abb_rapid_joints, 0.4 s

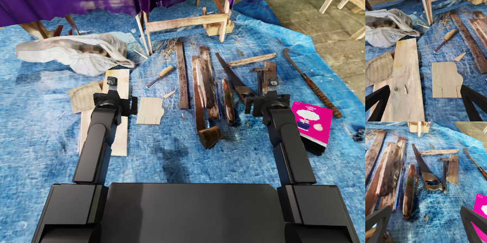R joints -6 10 0 -86 0 -1 34, 614 -281 274, 85 -11 -51, -3 -99 16, 99. L joints 6 -9 -1 87 0 0 -34, 612 268 276, 86 8 -51, 0 -99 -16, 99. Torso joints 320. Base. Camera 217 23 779, 50 0 -87, 1 -100 0
T_ROB_R: MoveAbsJ [-6.4,9.6,0.2,-85.9,-0.2,-0.6,33.7], vmax, fine, tool0;
T_ROB_R: g_MoveTo 99.1;
T_ROB_L: MoveAbsJ [6.1,-9.1,-1.1,86.7,0.2,0.1,-33.8], vmax, fine, tool0;
T_ROB_L: g_MoveTo 99.3;
Set_torso [320.0];
Set_base [0.0,0.0,0.0];

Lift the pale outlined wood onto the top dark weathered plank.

Set_base [14.5,14.9,0.0];
